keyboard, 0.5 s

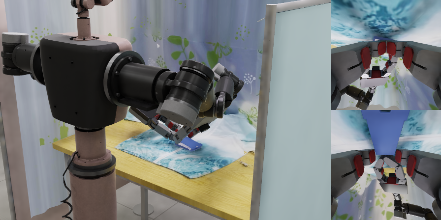R 77 716 1694, -47 71 52, -74 1 -67, 58. L 71 725 1710, 76 50 -41, 48 0 88, 3. Camera 752, 0 33 95, 100 0 0

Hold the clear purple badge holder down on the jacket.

R> d1 x1 L> x1
